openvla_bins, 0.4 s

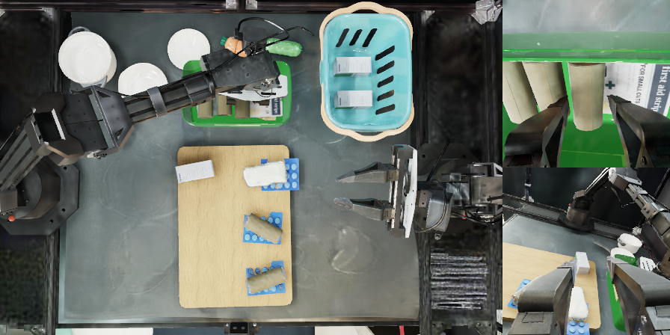R 150 38 611, -100 1 5, -3 -96 -27, 31. L -18 -154 838, -17 6 98, 99 1 17, 41. Camera 868, 2 -4 -100

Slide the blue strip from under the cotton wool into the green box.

126 125 150 170 141 125 122 131 126 93 134 139 154 166
